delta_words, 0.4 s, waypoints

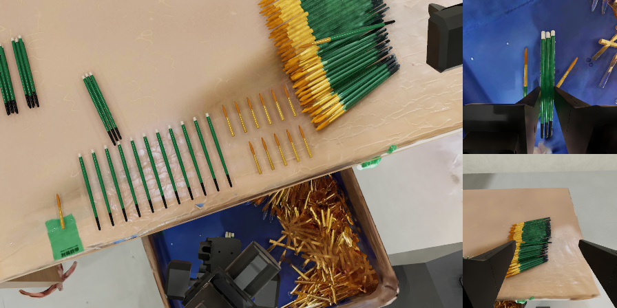R 279 525 318, -25 64 73, 95 2 31, 86. L -13 932 13, 3 96 27, 99 0 -11, 13. Camera 805, 0 97 25, 100 0 0

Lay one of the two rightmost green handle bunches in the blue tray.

R right 0 open 1 L down 8 tipaway 0 open 13
